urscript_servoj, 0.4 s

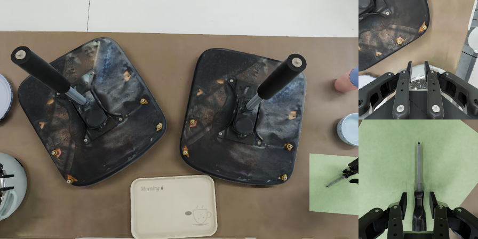R joints -15 0 -17 -139 6 130 -154, 384 -622 25, -10 14 -99, 87 49 -2, 38. L joints 1 -33 0 -133 -1 100 91, 377 439 273, 0 -1 -100, -100 -7 0, 26. Camera 450 15 874, 15 -1 -99, 1 -100 1
servoj([-0.2628, -0.0018, -0.2994, -2.4346, 0.0988, 2.2655, -2.6941]) # right
rq_move(143) # right
servoj([0.0127, -0.5767, 0.0059, -2.3280, -0.0138, 1.7528, 1.5802]) # left
rq_move(178) # left

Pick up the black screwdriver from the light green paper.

servoj([-0.2625, 0.0017, -0.2985, -2.4454, 0.1286, 2.2796, -2.7091]) # right
rq_move(145) # right
rq_move(180) # left
